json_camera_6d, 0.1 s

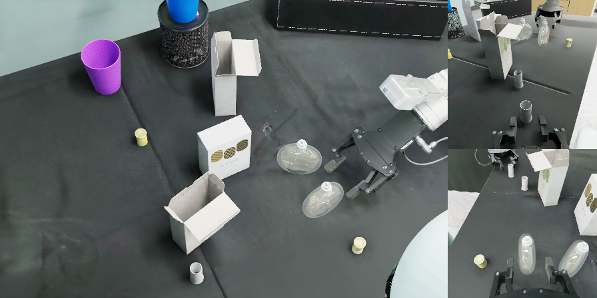R 179 40 1036, -74 64 20, -51 -73 45, 45. L -94 256 943, 55 -46 70, 81 49 -32, 33. Camera 961, 0 -53 -85
{"right": {"position": [0.179, 0.040, 1.036], "rotation": [-0.435, -0.238, -0.868, -0.508, -0.731, 0.455], "gripper": 0.045}, "left": {"position": [-0.094, 0.256, 0.943], "rotation": [0.199, -0.739, -0.644, 0.811, 0.494, -0.315], "gripper": 0.033}}

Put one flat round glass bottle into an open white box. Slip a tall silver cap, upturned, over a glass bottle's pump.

{"right": {"position": [0.163, 0.060, 1.040], "rotation": [-0.437, -0.241, -0.867, -0.514, -0.724, 0.460], "gripper": 0.044}, "left": {"position": [-0.083, 0.243, 0.957], "rotation": [0.195, -0.736, -0.649, 0.812, 0.492, -0.315], "gripper": 0.032}}
